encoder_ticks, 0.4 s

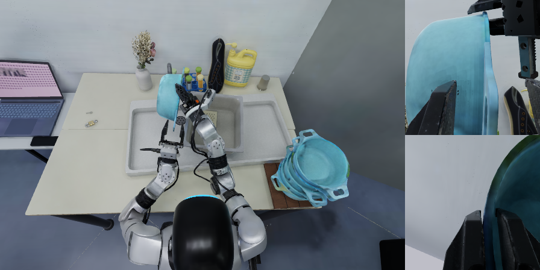R joints -78 6 -9 20 84 18 -27, 452 60 381, 82 52 25, 36 -12 -93, 7. L joints -33 30 -27 -24 -17 2 33, 361 74 299, 82 -17 55, -14 -99 -10, 44. Camera -21 27 868, 51 -7 -86, -4 -100 5
1161,2121,1941,2279,3000,2252,1740,7,1670,2392,1742,1775,1852,2072,2419,44

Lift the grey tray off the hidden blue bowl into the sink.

1154,2122,1941,2279,2999,2248,1739,0,1678,2398,1744,1768,1848,2075,2416,45
